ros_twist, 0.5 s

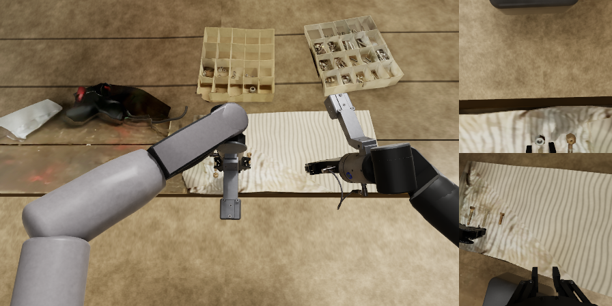R 505 -185 111, 40 28 -87, 24 -95 -20, 20. L 535 4 24, 14 -2 -99, 1 100 -2, 23. Camera 156 -7 858, 46 2 -89, 1 -100 -2

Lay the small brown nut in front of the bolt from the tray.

right_twist: {linear: {x: 0.000, y: 0.000, z: 0.000}, angular: {x: 0.00, y: 0.00, z: 0.00}}
right_gripper: {position: 0.020}
left_twist: {linear: {x: 0.011, y: 0.054, z: 0.017}, angular: {x: 0.00, y: -0.03, z: 0.04}}
left_gripper: {position: 0.022}
